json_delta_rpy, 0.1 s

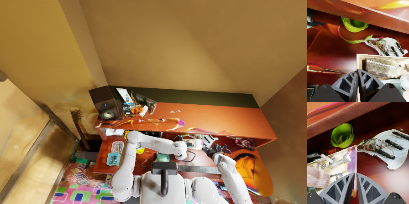R 309 -357 208, 71 17 -69, -14 -92 -37, 4. L 342 -191 205, 51 -29 -81, 0 -94 34, 5. Camera -86 56 1251, 63 1 -78, 4 -100 2

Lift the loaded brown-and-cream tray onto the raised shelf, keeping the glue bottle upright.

{"right": {"position": {"x": -1.0, "y": -5.8, "z": 13.5}, "rotation": {"roll": 0.1, "pitch": 0.4, "yaw": -0.5}, "grip": 0.00}, "left": {"position": {"x": 0.0, "y": -5.9, "z": 13.4}, "rotation": {"roll": 0.0, "pitch": 0.4, "yaw": -0.7}, "grip": 0.00}}
